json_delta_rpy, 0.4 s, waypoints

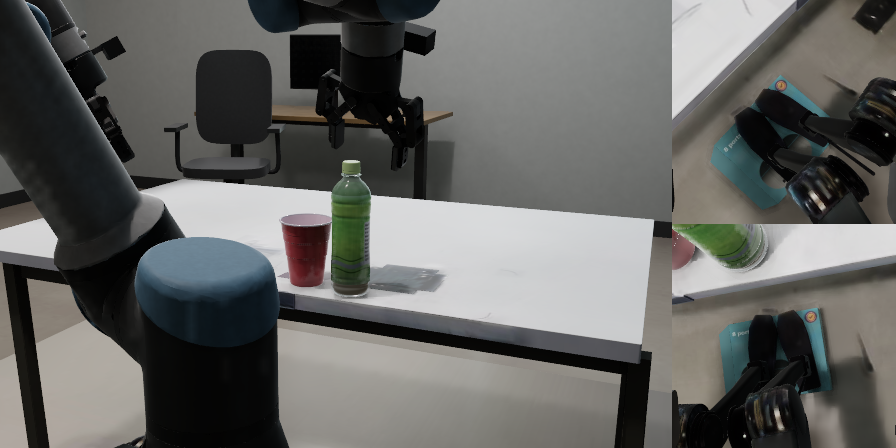R 409 -235 263, 38 18 -91, -12 -96 -24, 85. L 417 167 238, 29 -36 -89, -74 -67 3, 85. Camera -517 -591 405, 89 38 -23, 40 -92 0

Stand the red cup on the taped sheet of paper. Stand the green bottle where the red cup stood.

{"right": {"position": {"x": 52.9, "y": 10.4, "z": -27.5}, "rotation": {"roll": -1.6, "pitch": -18.3, "yaw": 23.0}}, "left": {"position": {"x": 69.1, "y": -66.8, "z": -72.7}, "rotation": {"roll": -15.7, "pitch": -13.4, "yaw": -2.9}}}
